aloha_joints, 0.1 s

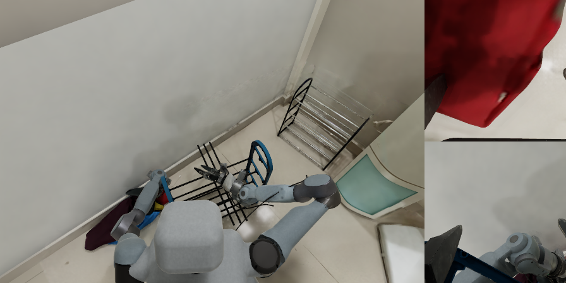R joints -156 -38 76 110 131 33 -32, 466 7 484, 53 85 0, 54 -34 -77, 92. L joints 33 -68 8 -54 -112 16 -63, 517 261 39, 12 6 -99, 81 -59 6, 101. Camera -90 -47 1591, 54 -2 -84, -4 -100 0
[0.582, -1.194, 0.143, -0.938, -1.949, 0.281, -1.104, 1.00, -2.725, -0.661, 1.320, 1.925, 2.279, 0.575, -0.562, 0.91]

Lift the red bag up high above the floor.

[0.591, -1.189, 0.136, -0.952, -1.960, 0.291, -1.081, 1.00, -2.725, -0.661, 1.320, 1.925, 2.279, 0.575, -0.563, 0.92]
